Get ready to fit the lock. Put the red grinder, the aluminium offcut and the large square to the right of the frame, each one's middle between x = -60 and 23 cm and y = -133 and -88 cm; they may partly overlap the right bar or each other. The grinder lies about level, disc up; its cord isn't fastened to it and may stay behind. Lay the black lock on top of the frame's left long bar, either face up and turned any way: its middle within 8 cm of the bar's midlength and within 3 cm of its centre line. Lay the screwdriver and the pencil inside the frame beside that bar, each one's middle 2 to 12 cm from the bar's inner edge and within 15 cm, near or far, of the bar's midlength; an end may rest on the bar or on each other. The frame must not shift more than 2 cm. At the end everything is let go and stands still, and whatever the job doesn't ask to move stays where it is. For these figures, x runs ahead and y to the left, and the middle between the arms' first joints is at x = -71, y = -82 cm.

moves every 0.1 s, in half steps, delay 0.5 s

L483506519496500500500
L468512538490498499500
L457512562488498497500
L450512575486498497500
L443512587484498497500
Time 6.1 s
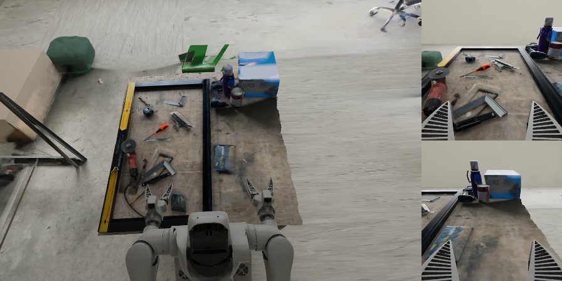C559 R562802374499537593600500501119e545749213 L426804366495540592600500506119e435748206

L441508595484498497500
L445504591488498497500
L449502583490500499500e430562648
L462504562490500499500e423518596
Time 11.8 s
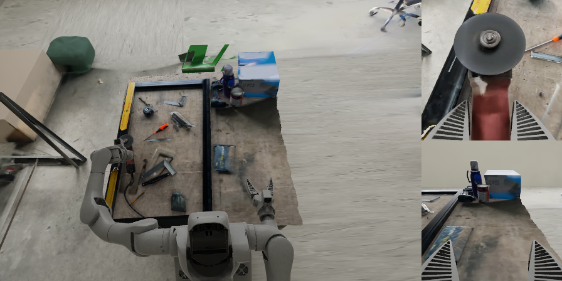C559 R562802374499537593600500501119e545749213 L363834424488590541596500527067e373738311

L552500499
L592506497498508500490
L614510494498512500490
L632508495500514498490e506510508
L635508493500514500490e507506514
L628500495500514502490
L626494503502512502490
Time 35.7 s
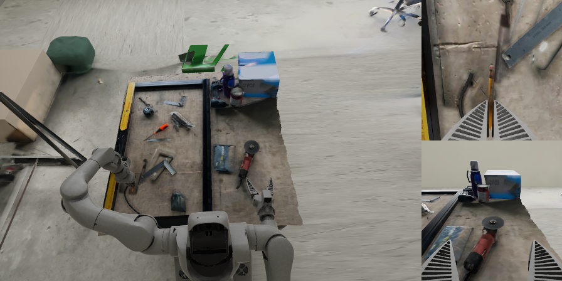C559 R562802374499537593600500501119e545749213 L375840380500600500600500499006e378697324

L482506615518492501500e535548550
L478528575510492503500
L485538557506494504500
L496544532
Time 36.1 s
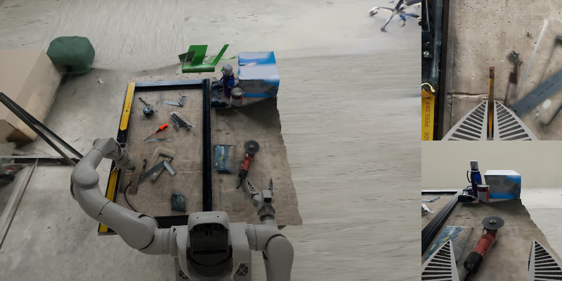C559 R562802374499537593600500501119e545749213 L371838407499599513600500508006e385698335

L501550512
L504550502e508540508
L504548500e504538504
L493544482
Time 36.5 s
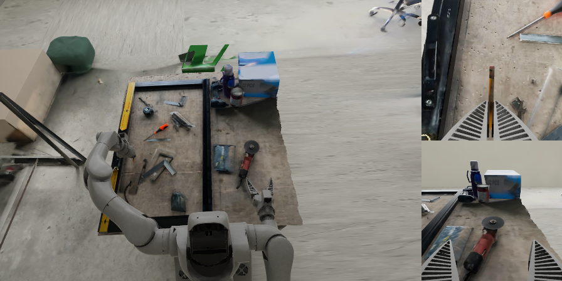C559 R562802374499537593600500501119e545749213 L367839428497597524599500514006e393706345

L493530486
L498512500
L498504500
L498502498500502500516
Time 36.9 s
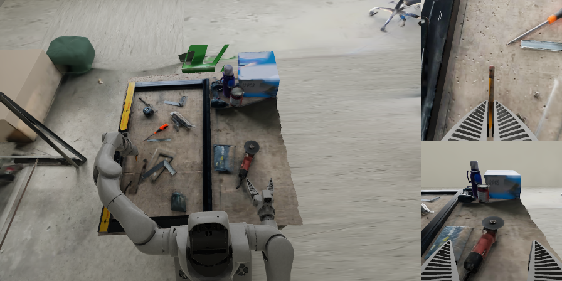C559 R562802374499537593600500501119e545749213 L368847433497597526599499514006e397714350

L496500498502502500519
L494500500502500502512
L492498500e504498502
Le508498504
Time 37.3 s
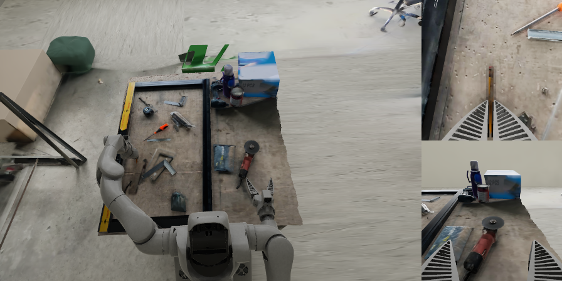C559 R562802374499537593600500501119e545749213 L368852431497597525599500515003e398718350

L508494508
L504500502
L498504496
L498504496
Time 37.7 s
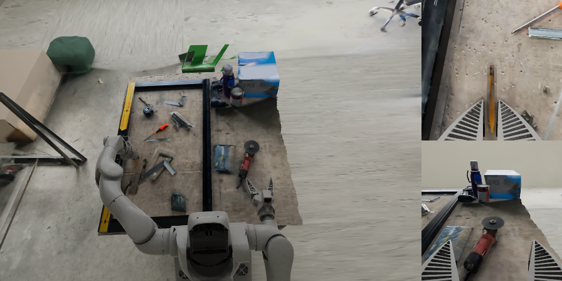C559 R562802374499537593600500501119e545749213 L367853430496597525599500515019e397717349

hold
hold
hold
hold
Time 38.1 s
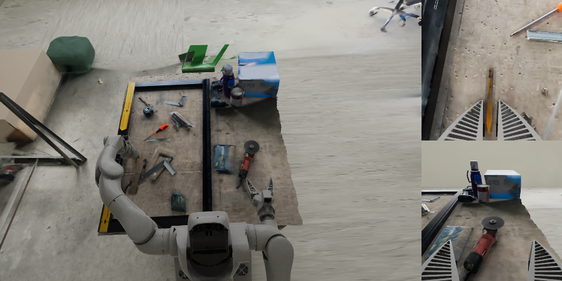C559 R562802374499537593600500501119e545749213 L367852431496597526599500514020e398717350

L500472496
L500446494
L508426500504500498500
L518424507506500500500
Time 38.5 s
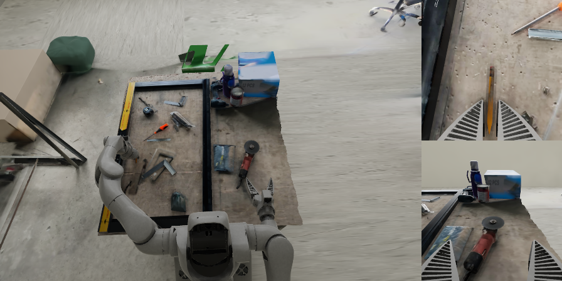C559 R562802374499537593600500501119e545749213 L367852430496597525599500515020e398716350

L538448528516498501496
L557472547526498501500e451490449
L578492568536498504492e453518453
L588510573540498506495
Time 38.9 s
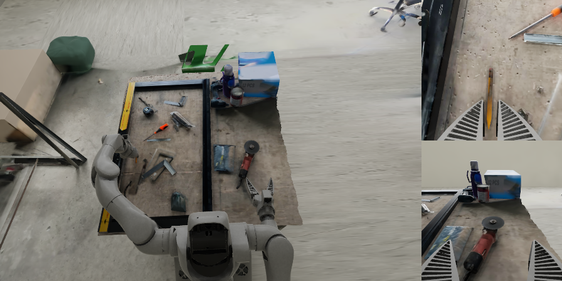C559 R562802374499537593600500501119e545749213 L368846431496596526599500514020e395711347

L596520573542500506495
L600516580544500506500
L598514576542500506500
L598516570538500506500
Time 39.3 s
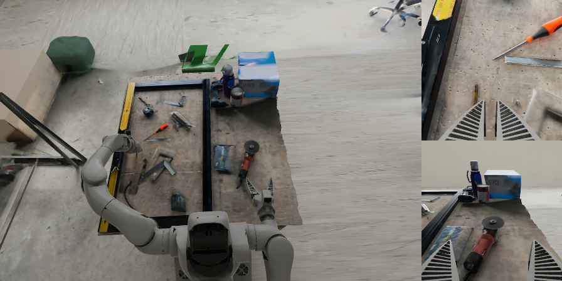C559 R562802374499537593600500501119e545749213 L377836439494592540599500515015e387706340

L577516552528502504495e534572530
L560516537520502503495e529562520
L523520511508500502500
L512514499
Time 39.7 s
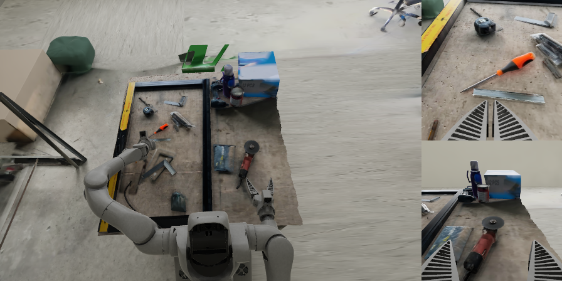C559 R562802374499537593600500501119e545749213 L395836456489575565599500517007e386714339

hold
hold
hold
hold
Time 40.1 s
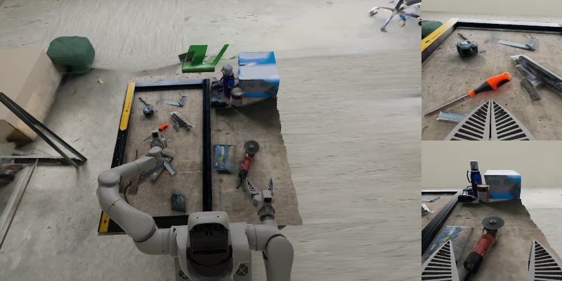C559 R562802374499537593600500501119e545749213 L409838466487561578599499517000e392726344

hold
hold
hold
L499518516
L498538530
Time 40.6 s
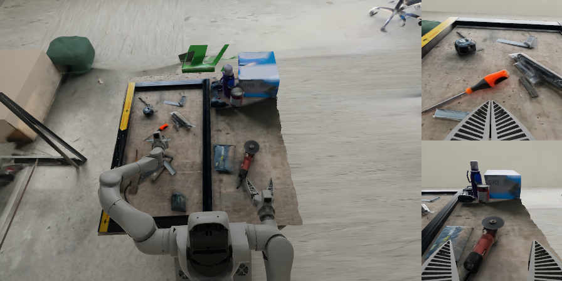C559 R562802374499537593600500501119e545749213 L410839466487561578599500517000e392727345

L502552528
L505554522
L503544514
L504534508
L504524504
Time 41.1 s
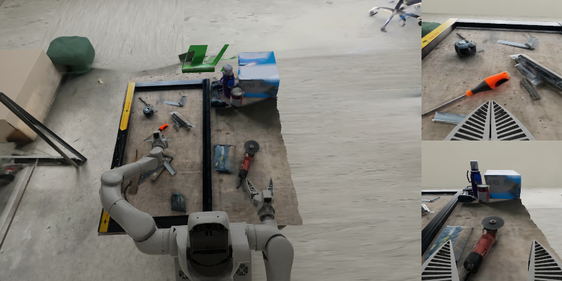C559 R562802374499537593600500501119e545749213 L409840469487560579599500516000e394729346

L504516502
L504512500
L502508500
L503506482
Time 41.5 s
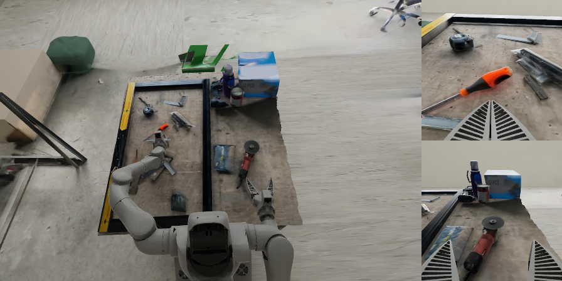C559 R562802374499537593600500501119e545749213 L408848473487560579599500516000e401735350

L504504464
L501504454e461500474
L498500456e461500474
L495508452
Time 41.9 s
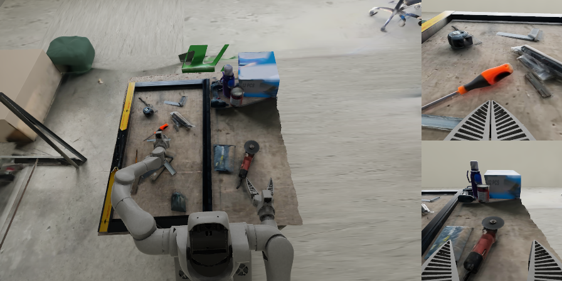C559 R562802374499537593600500501119e545749213 L409851474487560579599501516000e403737350

L495504454
L496486470
L497472486
L498458492494486498509
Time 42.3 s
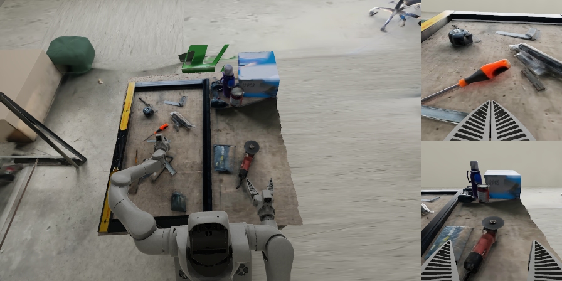C559 R562802374499537593600500501119e545749213 L410850469487560579599500516000e399737347

L501454488488472495509
L511458487484460491522
L515472483481452489516e534486530
L521482481481454489521
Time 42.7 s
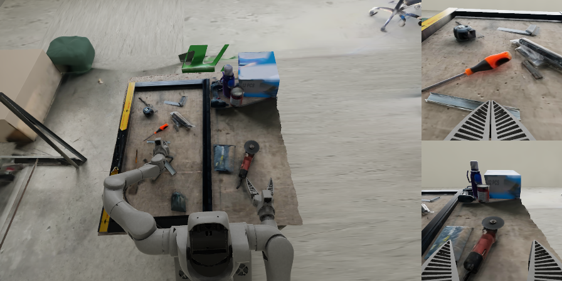C559 R562802374499537593600500501119e545749213 L410849462487561579599499516000e393735344

L519494477481456489514
L515496479481458489518
L514476495486460491512
L515458515494470496512
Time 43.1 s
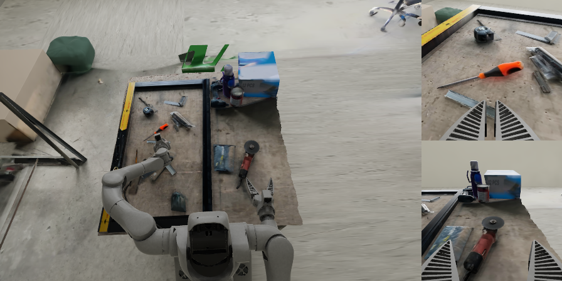C559 R562802374499537593600500501119e545749213 L408840459472567569592497540017e395729346

L517462517496478496507
L510482505498488498500
L506488504
L502498498
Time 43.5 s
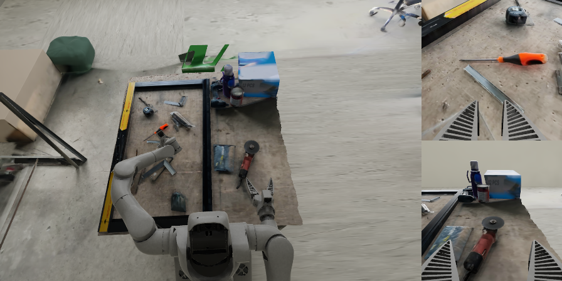C559 R562802374499537593600500501119e545749213 L409842452459579545574500567040e407725355

L500502496
L500502496
L500502496
hold
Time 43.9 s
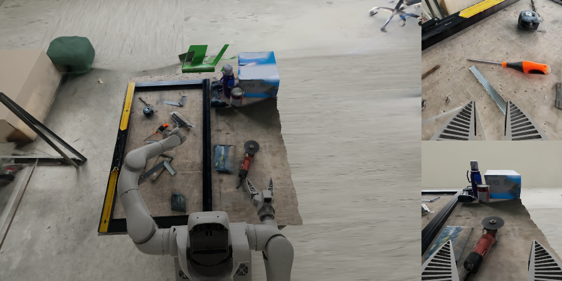C559 R562802374499537593600500501119e545749213 L411837454455581538564499577048e419717360

hold
hold
L491512518498504500500
L482524535498506500500
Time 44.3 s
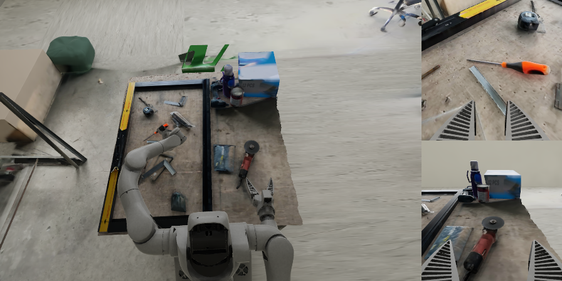C559 R562802374499537593600500501119e545749213 L411837454455581538564499577048e419717360

L482538535500506500505
L490546530500504498505
L495548518
L498548508
L502542502
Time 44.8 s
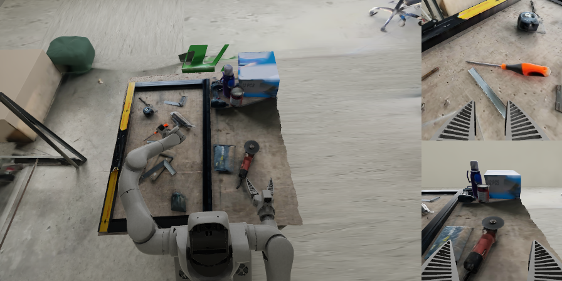C559 R562802374499537593600500501119e545749213 L409837457455581538565500576048e421718360

L504534500
L504524500
L504518500
L504512500
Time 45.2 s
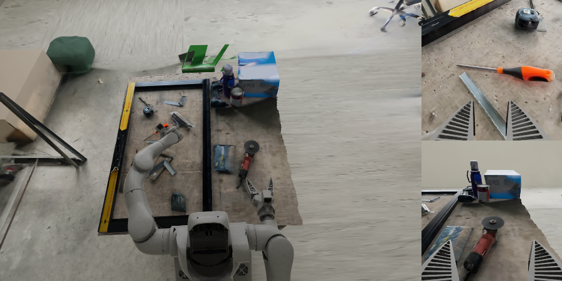C559 R562802374499537593600500501119e545749213 L406845462456581539566500575051e426725361

L506510500
L509508482500494500495
L512506463500484500495
L509504454500478498491
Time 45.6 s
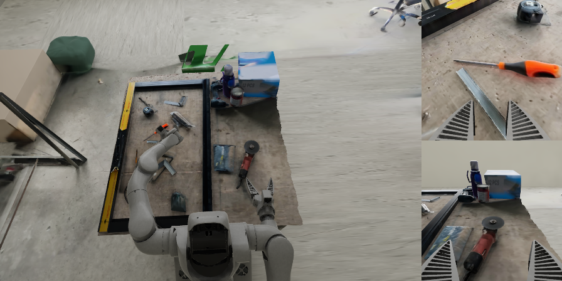C559 R562802374499537593600500501119e545749213 L405850463456581539566500575051e430730361

L502500456500476498491
L498502464500480500491
L498504472500484500491
L503506482500492498491
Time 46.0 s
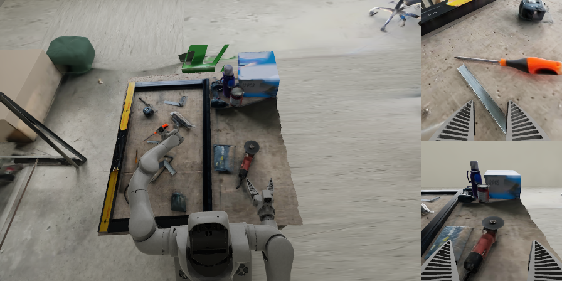C559 R562802374499537593600500501119e545749213 L406851460455581537564500577048e431731361

L504504492500498498491
L502504496500500500491
L502502498500498500491
L500502498500498500491
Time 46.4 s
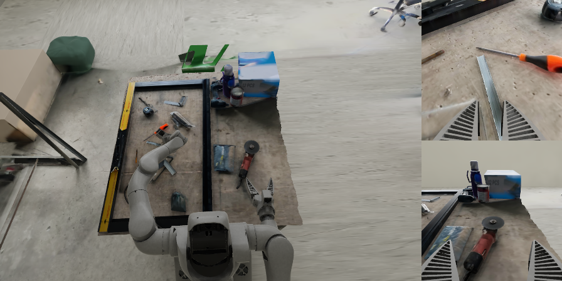C559 R562802374499537593600500501119e545749213 L406851452450581530552500585034e430731361

L502504498500500500492
L502502498500500500493
L502502500500500500495
L500502500500500500495
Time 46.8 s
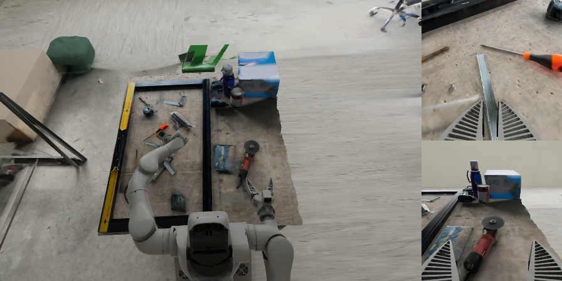C559 R562802374499537593600500501119e545749213 L406851451449581529550500586019e430731361

L500502500500500500506
hold
hold
hold
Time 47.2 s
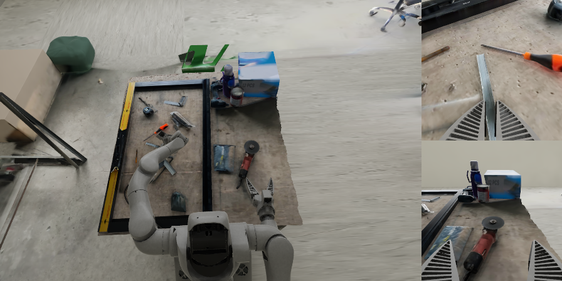C559 R562802374499537593600500501119e545749213 L406851451449581529550500587014e430731361

L500476500
L500450500
L496430506
L495426514
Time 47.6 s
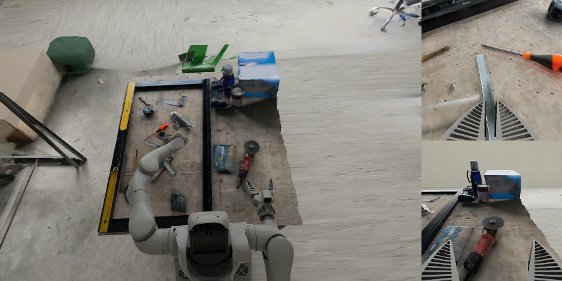C559 R562802374499537593600500501119e545749213 L406851451449581529550500587014e430730361

L497450512
L497474510
L496492504
L494496502
L494496502
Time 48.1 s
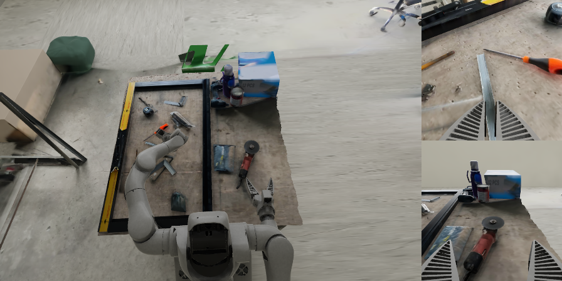C559 R562802374499537593600500501119e545749213 L407844450450582528550501586014e428724362

L496496502
L496496502
hold
hold
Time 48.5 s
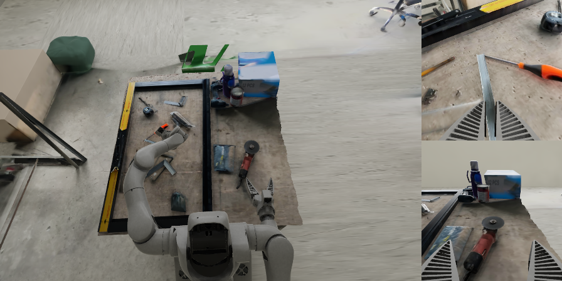C559 R562802374499537593600500501119e545749213 L407840451450581529551500586014e428719362

hold
hold
L521498485500508500500
L542494468500518500500
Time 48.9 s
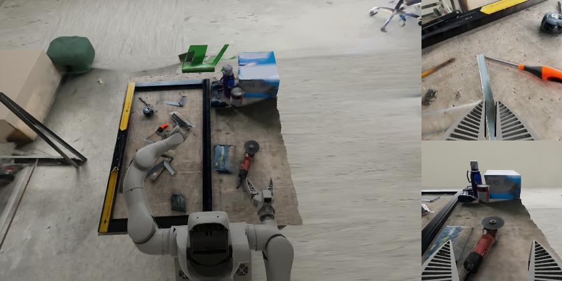C559 R562802374499537593600500501119e545749213 L407840451449581529550500586014e428719362

L571488452500530500500
L587482443502536498500
L602482436502540498500
L606482432502542498500
L610486428502544498500
L610488426502544498500e518460499
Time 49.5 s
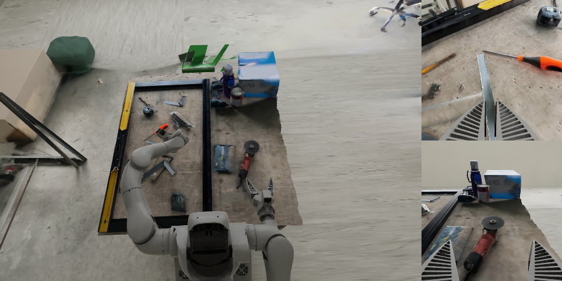C559 R562802374499537593600500501119e545749213 L412840445452581532557501582014e424716361

L612490426502544498500e536462504
L620486429502546498500
L620490429502546498500
L618494424502546500500
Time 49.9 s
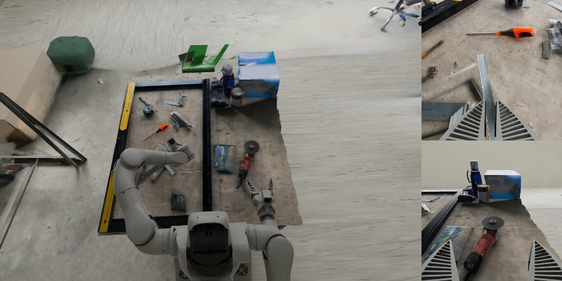C559 R562802374499537593600500501119e545749213 L431838431463582544577501564014e418708359

L618496422502546500500e576482508
L617496418500544498500e586480505
L619494420500546498500
L615498418500546500500
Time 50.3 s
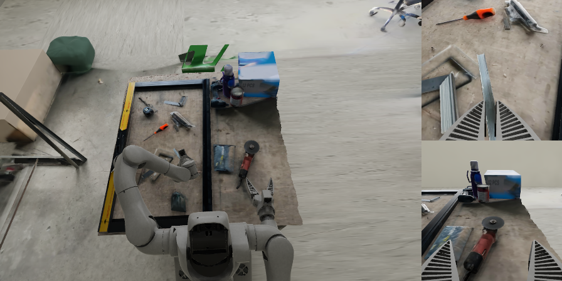C559 R562802374499537593600500501119e545749213 L452837416477582553592500538014e424702360

L619498418500546498500
L615500414500546500500e595492485
L613498414500546500500e603488478
L613498414500546500500
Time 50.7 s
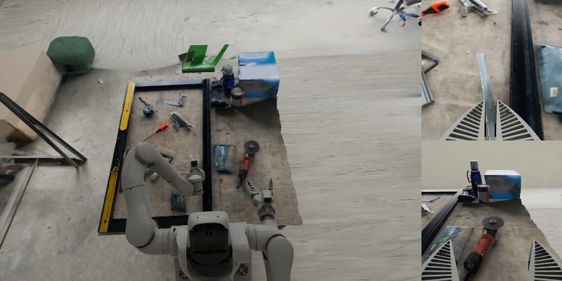C559 R562802374499537593600500501119e545749213 L474836400494581558600500510014e437700361

L598508423500540500500
L590516429500536498500
L565540448500526498500
L544560462498516500500
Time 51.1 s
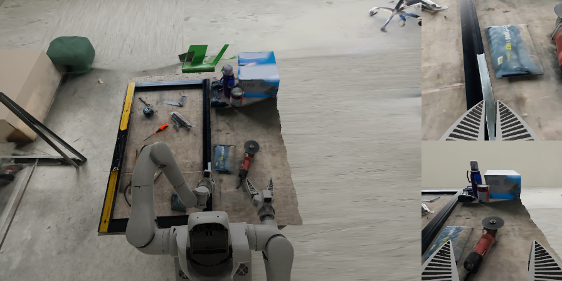C559 R562802374499537593600500501119e545749213 L496836384512581557598500479014e452699359

L523560477498508500500
L517552483498506498500
L513536487
L515522487
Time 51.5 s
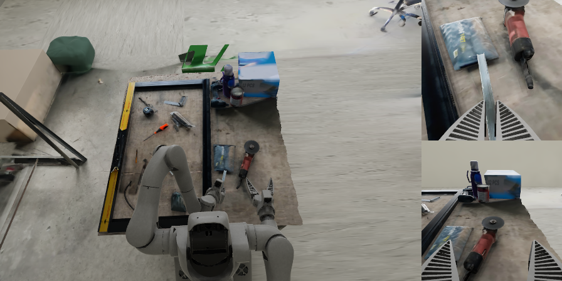C559 R562802374499537593600500501119e545749213 L513838372525581553590500457014e466700356

L515510489
L513504491
L512500493498502498515
L510498493500502498515
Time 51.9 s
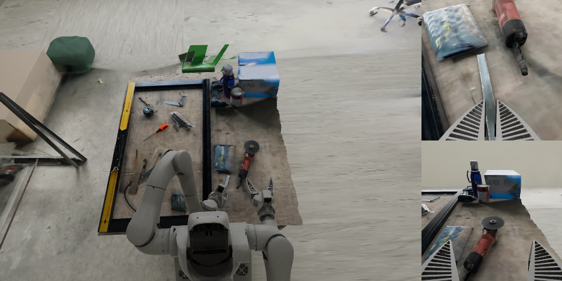C559 R562802374499537593600500501119e545749213 L515849370527581552588501453014e471709355

L510500493500502498510
L508500492
L506500496
L504500498
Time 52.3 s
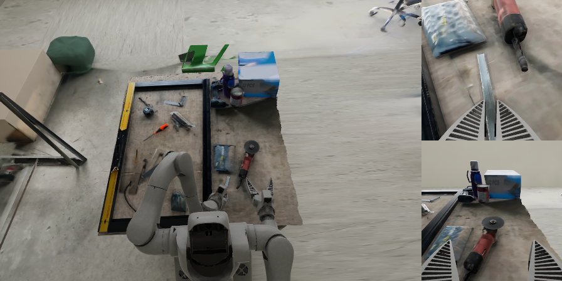C559 R562802374499537593600500501119e545749213 L516851369527581552588501453016e471711355

L502500498
hold
hold
hold
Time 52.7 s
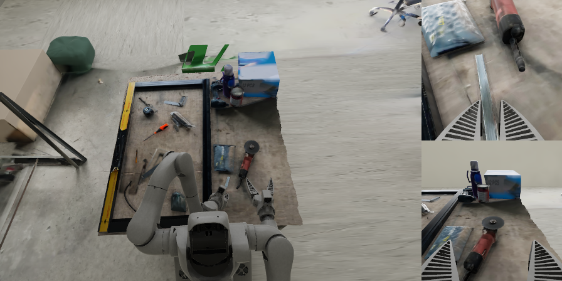C559 R562802374499537593600500501119e545749213 L516851369528581551588500452027e472712355

hold
L498474494
L495450490
L484430497
L474424507
L457442526504492500500
L442464543504488500500
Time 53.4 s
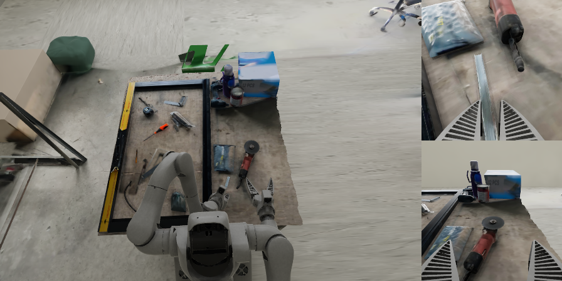C559 R562802374499537593600500501119e545749213 L517850368528581551588500452027e471710355

L422484562506486500500
L412492575506484498500
L403496581506482498496
L401496583508482498500
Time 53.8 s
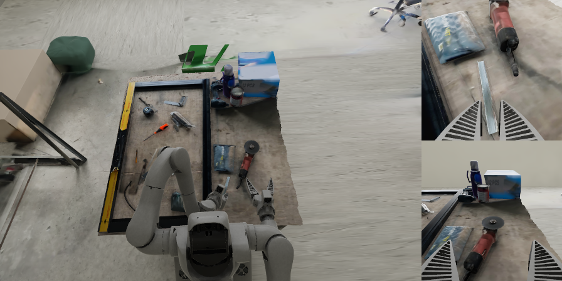C559 R562802374499537593600500501119e545749213 L514839366528581551588499452027e468701355

L401496585508482498494
L403496587508482498500
L401496587506482498500
L399498585506482498500e408496505
